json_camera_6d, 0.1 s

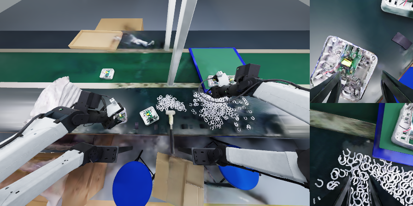R 351 -70 546, -13 -7 99, 97 -20 12, 27. L -221 87 510, 33 19 93, 65 66 -37, 58. Camera 562, -1 -42 -91
{"right": {"position": [0.351, -0.070, 0.546], "rotation": [-0.188, -0.978, -0.096, 0.973, -0.198, 0.115], "gripper": 0.027}, "left": {"position": [-0.221, 0.087, 0.510], "rotation": [0.683, -0.724, -0.095, 0.653, 0.663, -0.365], "gripper": 0.058}}

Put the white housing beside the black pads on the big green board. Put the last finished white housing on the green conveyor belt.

{"right": {"position": [0.287, -0.053, 0.528], "rotation": [-0.200, -0.968, -0.148, 0.971, -0.216, 0.100], "gripper": 0.028}, "left": {"position": [-0.229, 0.096, 0.512], "rotation": [0.832, -0.467, -0.299, 0.327, 0.849, -0.416], "gripper": 0.061}}
